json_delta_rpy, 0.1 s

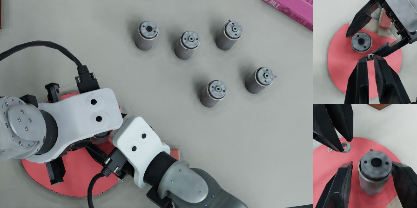R 285 -38 45, 61 69 -39, 75 -66 0, 45. L 266 -22 94, 12 -48 -87, -97 -25 0, 7. Camera 147 -3 733, 24 -17 -96, -6 -98 16

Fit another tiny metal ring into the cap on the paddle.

{"right": {"position": {"x": 0.3, "y": -0.4, "z": -0.4}, "grip": 0.56}, "left": {"position": {"x": -0.2, "y": -0.2, "z": 0.6}, "grip": 0.03}}
